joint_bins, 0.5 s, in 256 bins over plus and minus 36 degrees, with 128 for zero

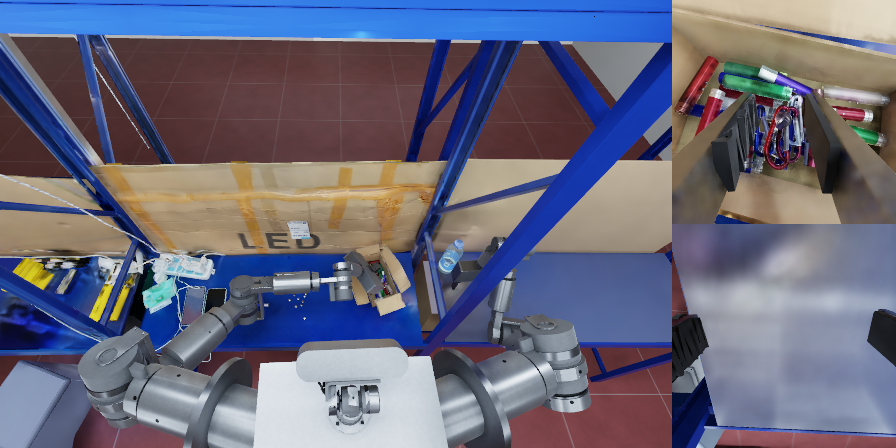R joints 121 -60 -71 -102 11 141 -7, 408 -523 75, -2 1 -100, 2 -100 -1, 96. L joints 26 102 2 -55 -49 54 -31, 466 -173 73, 27 -52 -81, -89 -46 0, 27. Camera -128 36 1299, 57 -4 -82, -4 -100 1

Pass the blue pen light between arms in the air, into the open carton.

128 128 128 128 128 128 128 255 116 126 130 117 119 135 122 73
